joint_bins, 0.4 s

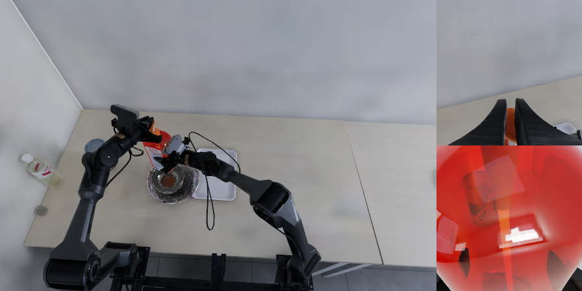R joints 59 121 -94 -80 -13 75, 359 212 218, 40 84 -37, 90 -44 -2, 72. L joints 2 63 -65 -37 31 40, 360 225 404, 88 -31 -35, -33 -94 0, 9. Camera -142 -16 1055, 54 2 -84, 5 -100 1

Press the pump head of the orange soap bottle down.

128 129 128 132 127 124 81 126 127 144 113 115 144 23
